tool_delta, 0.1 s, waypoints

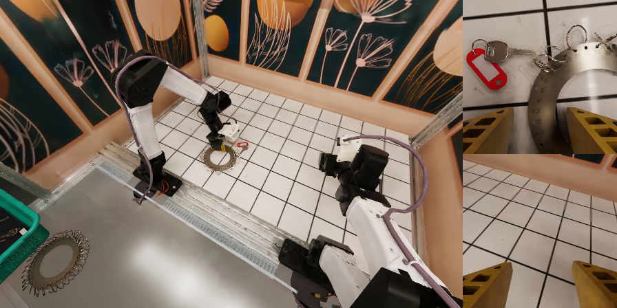R 346 492 375, 21 45 87, 98 -13 -17, 56. L -19 619 530, 41 87 -26, -55 2 -83, 48. Camera 637, 0 79 62, 100 0 0

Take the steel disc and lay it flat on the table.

R500500500501500499499 L500501507498500498501
